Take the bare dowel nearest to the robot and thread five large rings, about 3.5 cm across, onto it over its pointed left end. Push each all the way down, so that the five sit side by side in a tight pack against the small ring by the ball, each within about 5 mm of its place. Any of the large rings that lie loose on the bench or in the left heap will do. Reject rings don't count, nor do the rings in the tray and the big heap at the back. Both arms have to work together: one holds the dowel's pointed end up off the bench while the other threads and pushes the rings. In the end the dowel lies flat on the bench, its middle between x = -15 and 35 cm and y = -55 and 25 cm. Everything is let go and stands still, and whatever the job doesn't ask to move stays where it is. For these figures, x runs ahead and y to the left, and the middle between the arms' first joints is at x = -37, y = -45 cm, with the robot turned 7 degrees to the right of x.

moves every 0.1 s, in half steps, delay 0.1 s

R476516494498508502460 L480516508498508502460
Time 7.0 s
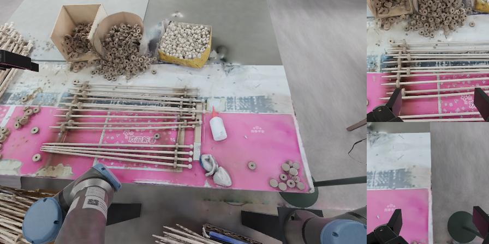C564 R624587325503588547600499496088 L388585338503587549600501493087

R450532488496518504460 L460534516496514504460
R412558479494530508460 L426562528492526508461
R394570475492536510460 L410576535490532508477
R378580471490542512466 L396588541490538510492
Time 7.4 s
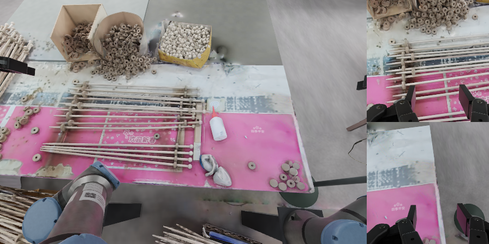C564 R613594322505589544599502483050 L379592342505589546598503482052

R378580471490542510473 L396588543490536510500
R376580469492544510488 L394590543490538510500
R376582469492542510500 L394588541488538510500
R376582471490544512500 L392586541490538510500
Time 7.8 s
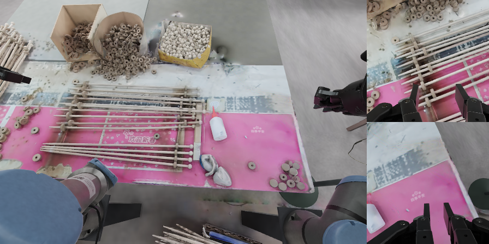C564 R591609317510592537590507457020 L360608349510592538591507459048

R376582471490542512500 L394586541490536512500
R374582471490544512500 L392588541490538512500
R374582469490542510500 L394588541488538512500
R376582469490544510500 L392588541488538510500
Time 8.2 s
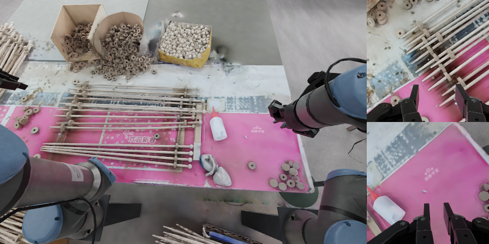C564 R568624311512595528574510433020 L341624357511595529578510438048

R376582469490542510500 L394588543488536510500
R376582469490542512500 L392588543490538510500
R374582469490542512500 L392588541490538512500
R374582469490544512500 L392588541490538510500
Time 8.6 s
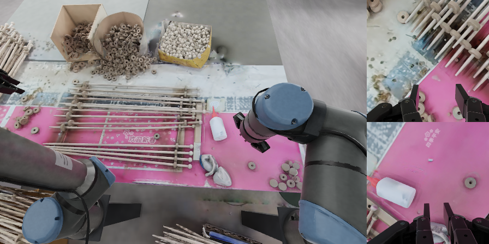C564 R545639306511598519552510415020 L321641364511598519560509420048

R374582469490544510500 L392588541488538510500
R374582471490542510500 L392588543488538510500
R374580469490542510500 L392588541490538512500
R374580469490542512500 L394588543490538512500
